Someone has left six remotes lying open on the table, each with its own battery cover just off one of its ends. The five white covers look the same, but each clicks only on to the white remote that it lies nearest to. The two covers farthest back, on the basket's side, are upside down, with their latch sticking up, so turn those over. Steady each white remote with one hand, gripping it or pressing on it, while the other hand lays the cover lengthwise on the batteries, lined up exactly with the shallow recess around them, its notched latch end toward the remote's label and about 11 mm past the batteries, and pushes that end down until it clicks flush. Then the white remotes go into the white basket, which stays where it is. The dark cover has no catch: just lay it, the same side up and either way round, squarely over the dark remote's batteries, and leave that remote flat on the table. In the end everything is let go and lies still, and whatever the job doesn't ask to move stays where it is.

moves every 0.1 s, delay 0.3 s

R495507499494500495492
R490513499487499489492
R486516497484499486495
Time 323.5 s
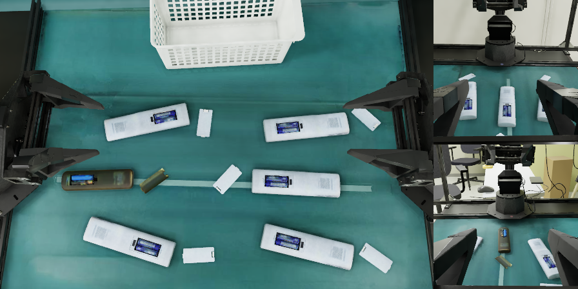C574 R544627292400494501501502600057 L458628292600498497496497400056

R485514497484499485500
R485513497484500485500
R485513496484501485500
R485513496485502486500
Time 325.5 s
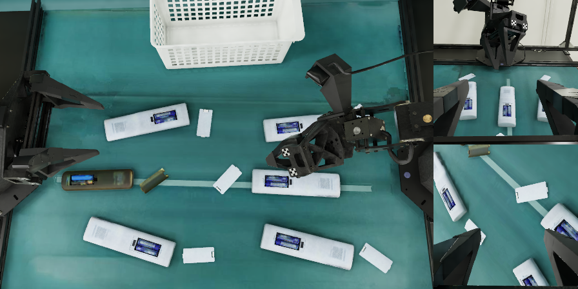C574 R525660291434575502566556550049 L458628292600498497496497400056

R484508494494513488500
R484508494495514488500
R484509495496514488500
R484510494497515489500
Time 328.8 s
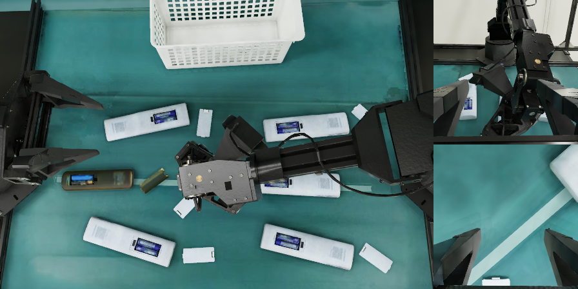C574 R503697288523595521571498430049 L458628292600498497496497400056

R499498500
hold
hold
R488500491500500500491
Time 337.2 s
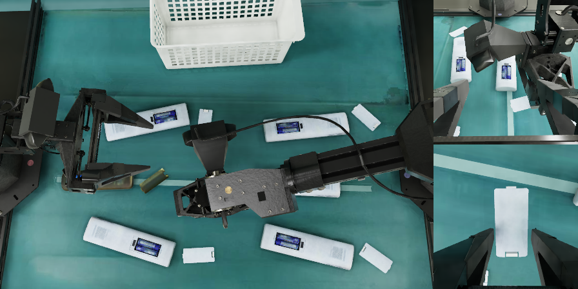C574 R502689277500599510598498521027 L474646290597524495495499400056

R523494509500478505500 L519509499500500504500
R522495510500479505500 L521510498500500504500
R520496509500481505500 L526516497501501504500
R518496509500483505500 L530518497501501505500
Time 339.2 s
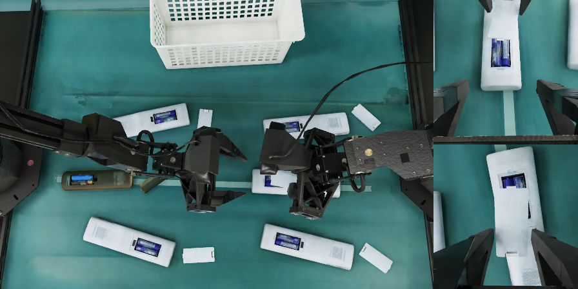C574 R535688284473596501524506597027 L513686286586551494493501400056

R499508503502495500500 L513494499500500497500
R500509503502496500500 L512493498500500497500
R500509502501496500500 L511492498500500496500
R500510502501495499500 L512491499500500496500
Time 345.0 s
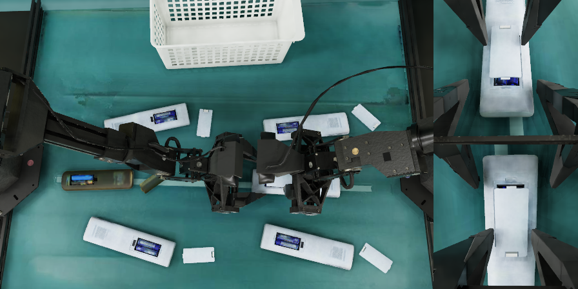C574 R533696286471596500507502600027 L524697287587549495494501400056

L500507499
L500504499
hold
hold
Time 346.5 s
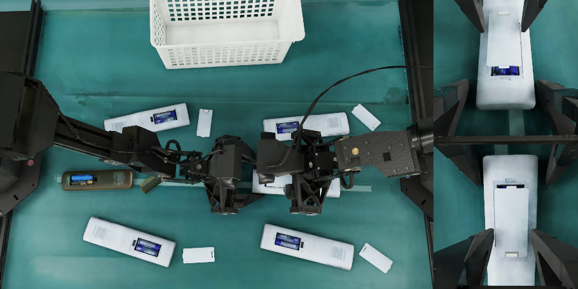C574 R533696286471596500507502600027 L523701287587549495493502400056

R496500499 L500499500500500500485
L500500500500500500485
hold
hold
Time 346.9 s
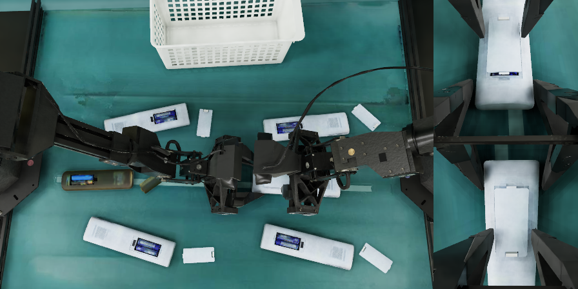C574 R532696286472596500507502600027 L523701287587549495493502400048

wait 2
R500500500
R501501500501500499500
R501503500
R502505499
R503507499500500498500
R505510499500500497500
R504508500500500497500
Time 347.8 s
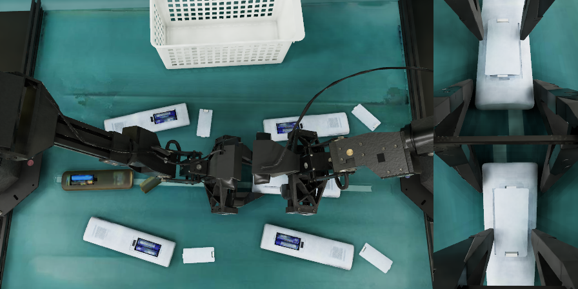C574 R532697287472596501507501600027 L523701287587549495493502400048

R504505500
R503503500
R503504500
R503504500
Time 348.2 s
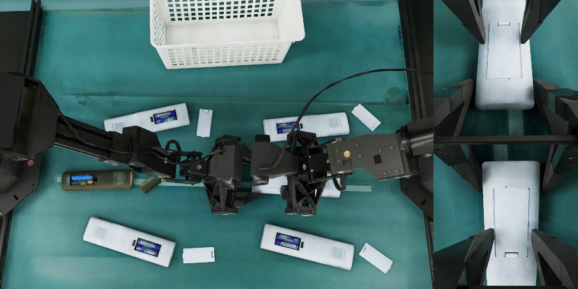C574 R532698286473596501507501600027 L523701287587549495493502400048

R503503500
R503503500
R503503500
R503503500
R501501500500500499514
R500500500500500499514
R500494500500500499509
R500487500
R500489500
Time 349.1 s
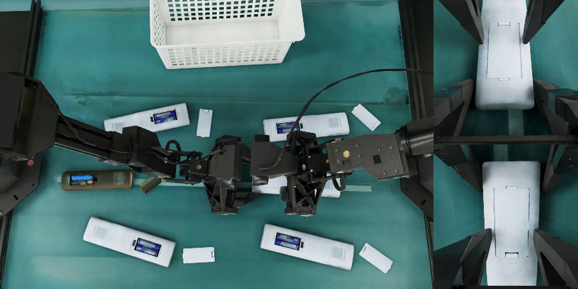C574 R532698286474596501508501600035 L523701287587549495493502400048

R500492500
R500496500
R499496500
R499496500
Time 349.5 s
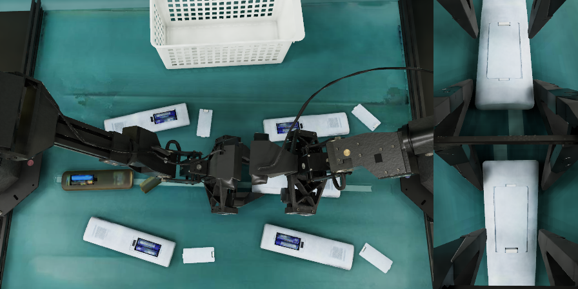C574 R532696286475597501508501600039 L523701287587549495493502400048

R500497500
R500497500
hold
hold
hold
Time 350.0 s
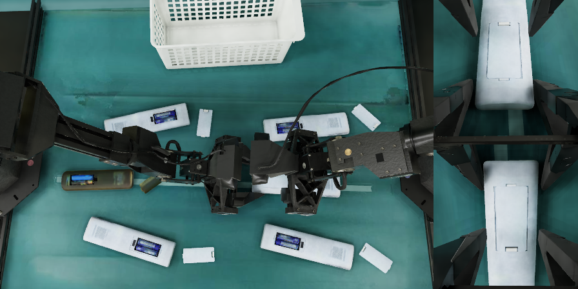C574 R532696286474597501508501600039 L523701287587549495493502400048

hold
R500486500 L499498500
R500471500 L499495500
R500461500 L495481502
R501458500 L491466504501499501490
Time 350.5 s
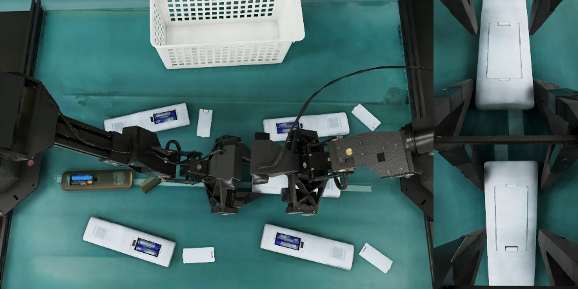C574 R532695286474597501508501600039 L523701287587549495493502400048

R506462500 L487457515503497502490
R510466500 L485455526506495502490
R511475500 L484461534506493503490
R511483500 L484467538504492504490
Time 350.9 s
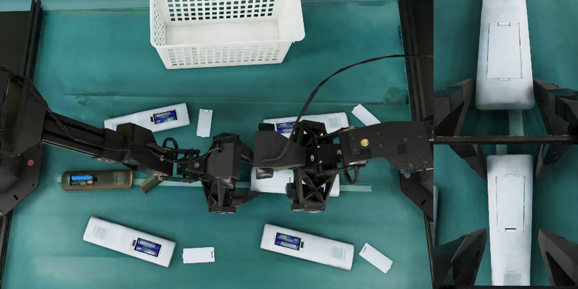C574 R533682287474597501508501600039 L522696287586551496493503400049

R509489499 L485473535503493504490
R507493499 L485474534502494504490
R506497499 L485473534501495503490
R505499499 L486474533501495503490
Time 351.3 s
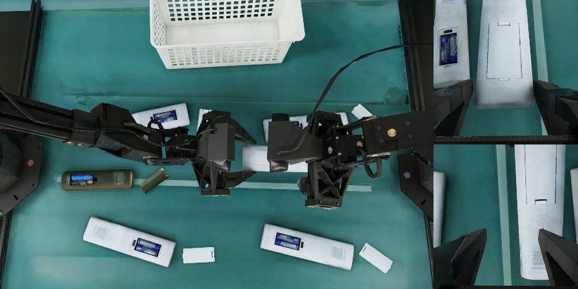C574 R537673287474596501508501600039 L517684297584554504498511401049

R504502499 L485473534501495502490
R503503499 L485473533500496502490
R502504499 L487474532499496502490
R502504499 L487473534500497501490
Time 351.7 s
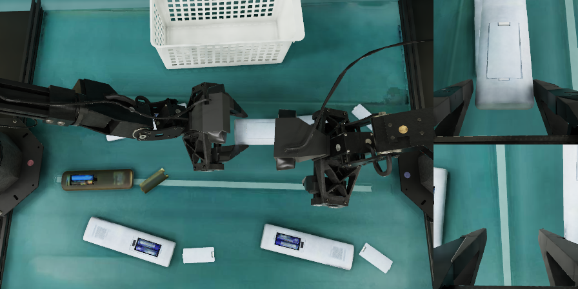C574 R538671287473596501508501600039 L513676307581558510502514401049

R502504499 L488470534
R502504499 L489469532498498498490
R502504499 L489470533496497497490
R501503499 L488471535496497497490
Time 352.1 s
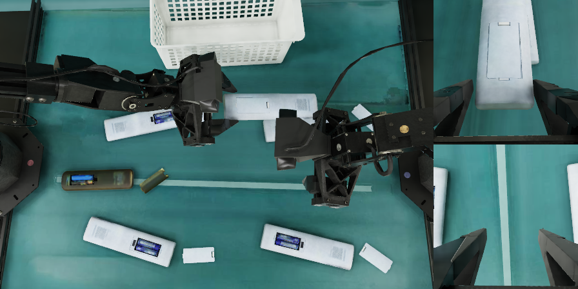C574 R538671287473596501508501600039 L508669317578562513503516401049

R501502498 L489473534496497497490
L488477536496498497490
L487481537496499497490
L487483536496499497490
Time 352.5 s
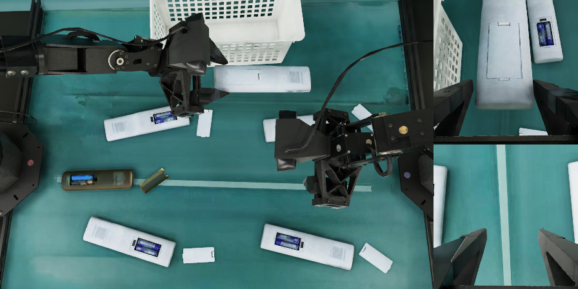C574 R538671287474596501508501600039 L503662328578562512504514401049

L486487538496498496490
L486491539496499496490
L486495537495499496490
R501499501 L486499539494499496490
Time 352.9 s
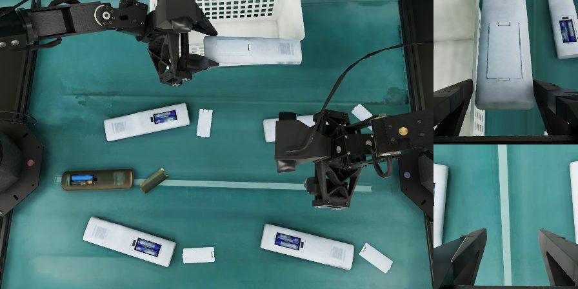C574 R539671287474597501508501600039 L499658340578561510504511401049

R502497501 L486502539494500495490
R503496501 L487502537494499495490
R502496501 L489508535493500500490
R501497500 L493511530493502504490
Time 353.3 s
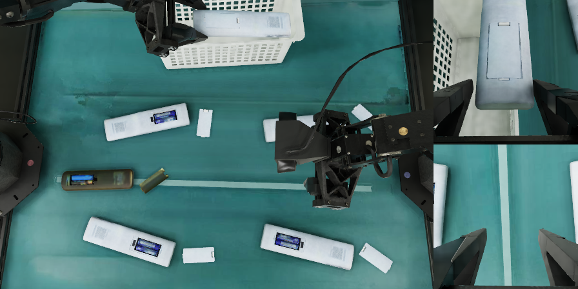C574 R539672287474597501508501600039 L494656353581558507503508400049

L496511520494503505490
L499512513495502509490
L501514507496502514490
L502511504497501511490
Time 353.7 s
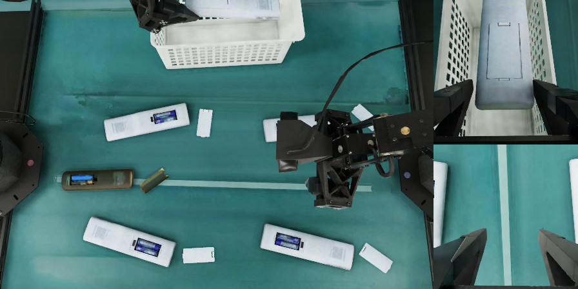C574 R539671287475597501508501600039 L490659364580560503502502400049

L503510501499501511490
L504510500499500512490
L504509500500500512490
L503506500500500508490
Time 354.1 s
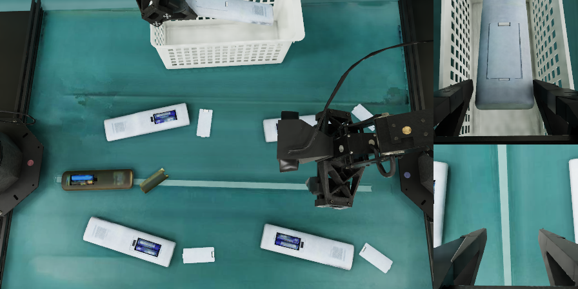C574 R539671287474597501508501600039 L490664367571571499501498400049

L503505501500499507490
L502506502501498508490
L503507501501498509490
L504507500501499509490
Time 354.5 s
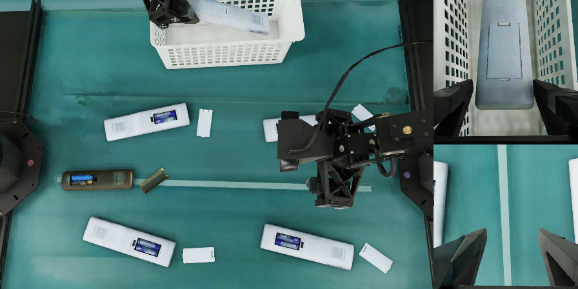C574 R539671287474597501508501600039 L491667366561579500501499400049

L503504500501499506490
L502501501
L501499502
L501499502
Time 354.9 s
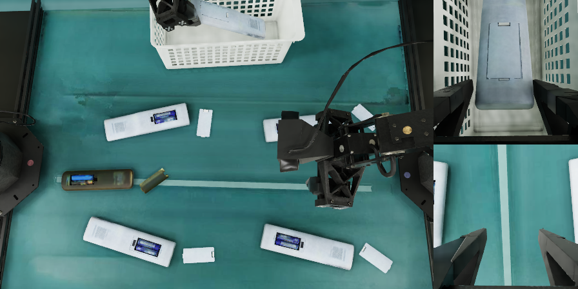C574 R539671287474597501508501600039 L491670366552585503503501400049

hold
hold
hold
hold
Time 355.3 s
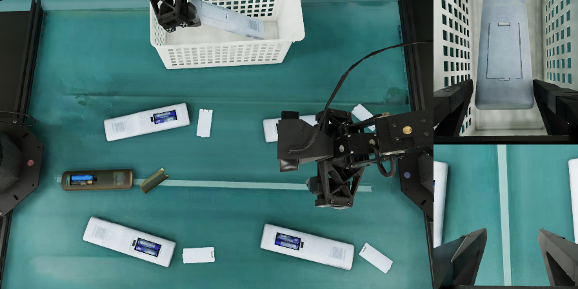C574 R539671287474597501508501600039 L491670367550586504503502400049

hold
hold
hold
L498509499498500505490
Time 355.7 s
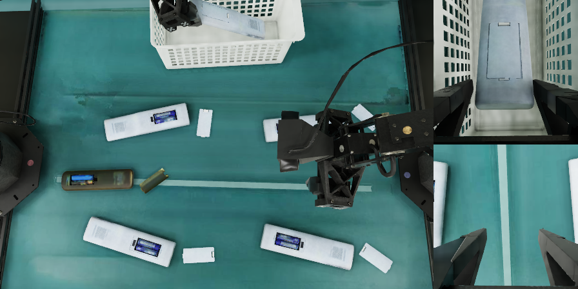C574 R539671287474597501508501600039 L492670367551586504504502400049

L495517499498501510490
L494523499498501513490
L495524497499501514490
L495522497499501514490
L496519497500502512490
L496521496500502511490
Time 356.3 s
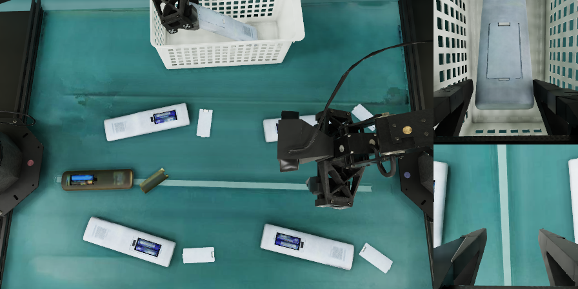C574 R539671287474597501508501600039 L490676367541591501505499400049

L498516497500501508490
L499513497500501506490
L499512496500501506490
L499512496501501507490
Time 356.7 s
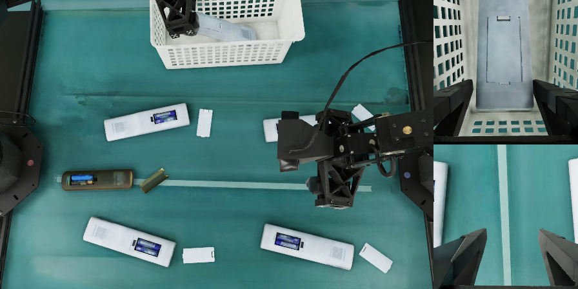C574 R539671287474597501508501600039 L488681367529596501505499400049

L499512496501501507490
L499512496501501506490
L499511496500501506490
L500507496500501504490
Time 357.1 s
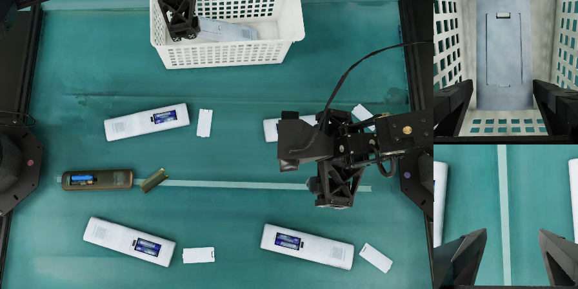C574 R539671287474597501508501600039 L487684367522597501506500400049

L501504496
L501503496
L502503496
L502503496
